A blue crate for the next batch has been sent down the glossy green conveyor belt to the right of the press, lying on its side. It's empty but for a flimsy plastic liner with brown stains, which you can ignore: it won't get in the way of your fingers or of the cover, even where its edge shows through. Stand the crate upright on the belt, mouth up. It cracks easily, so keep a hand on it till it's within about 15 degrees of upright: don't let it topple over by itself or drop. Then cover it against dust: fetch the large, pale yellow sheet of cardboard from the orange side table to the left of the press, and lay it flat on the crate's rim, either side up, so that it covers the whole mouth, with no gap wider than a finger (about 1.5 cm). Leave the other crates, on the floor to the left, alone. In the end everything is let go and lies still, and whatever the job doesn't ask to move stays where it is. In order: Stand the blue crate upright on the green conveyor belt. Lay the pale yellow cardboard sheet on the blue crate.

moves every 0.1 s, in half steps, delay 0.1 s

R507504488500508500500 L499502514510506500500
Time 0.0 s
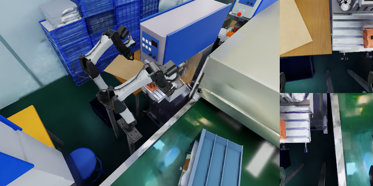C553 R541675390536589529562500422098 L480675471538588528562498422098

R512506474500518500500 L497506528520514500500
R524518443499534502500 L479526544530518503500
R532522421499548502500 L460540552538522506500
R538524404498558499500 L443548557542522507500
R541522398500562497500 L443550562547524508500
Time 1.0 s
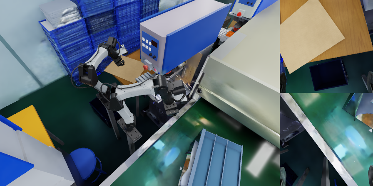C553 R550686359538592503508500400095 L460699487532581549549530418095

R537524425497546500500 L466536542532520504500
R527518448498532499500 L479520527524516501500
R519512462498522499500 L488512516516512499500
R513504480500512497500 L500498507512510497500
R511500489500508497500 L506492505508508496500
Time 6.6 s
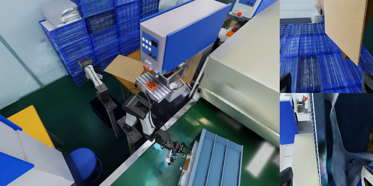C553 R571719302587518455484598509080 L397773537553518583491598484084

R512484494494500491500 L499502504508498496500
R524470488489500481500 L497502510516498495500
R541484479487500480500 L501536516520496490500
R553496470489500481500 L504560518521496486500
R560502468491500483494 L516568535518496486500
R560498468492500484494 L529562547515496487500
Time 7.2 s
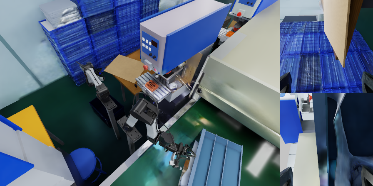C553 R578721298588512455490599506079 L396784538552510585497599490084

R551492473494500485493 L538522562513498493489
R544490476494502488500 L538490569514498498489
R528494483497502490500 L524474554511496499491
R519500489498502493500 L511474541510494500500
R506502495500502497460 L503486522506492499460
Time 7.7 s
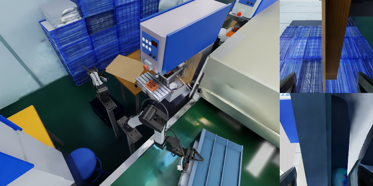C553 R588721293589504455497600502071 L405790547556502583500600497071

R501502496500502497460 L500494513503492500460
R500500497500502497460 L498496509503492500460
R500500497500500497468 L496494509503492500468
R498502499500500500477 L497494508503494500477
L497494508503494500500
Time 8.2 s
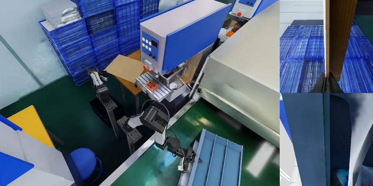C553 R589721293589502455498600501003 L405790548556502583500600498004

L497496508501494498500
L497496508
L495496506
R498504499 L496498505
hold
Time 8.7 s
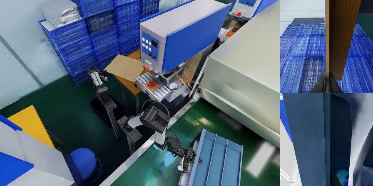C553 R589721293589502455498600501003 L404789549554501584500600499004

hold
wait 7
R500492500503500502498 L501492498
R500480500 L501482498
R496458499507502510498 L502460497
R492436497511502516498 L502438497496502499497
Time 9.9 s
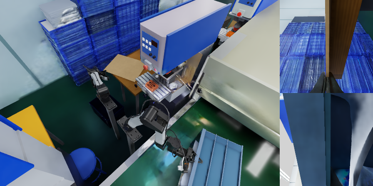C553 R589721293589503455497600501003 L404789549552501585501600499004

R486426495514504521498 L494412488488506499497
R483422492514506521498 L485394481483510499497
R480422487514508521498 L473380469482510501497
R476420482514512521498 L459376461480506503497
R470420477514514521498 L461386452480502503497
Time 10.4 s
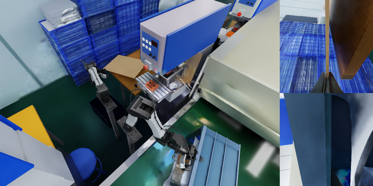C553 R587713294587523456479597510003 L404776544554510584505599485004

R465420473514516521498 L473398447476502502497
R457426470516518525498 L489406442476500502497
R453428469518520526498 L499408439474500501497
R447436470520522530498 L499406439476496502497
R441440472523522533498 L495406441475490503497
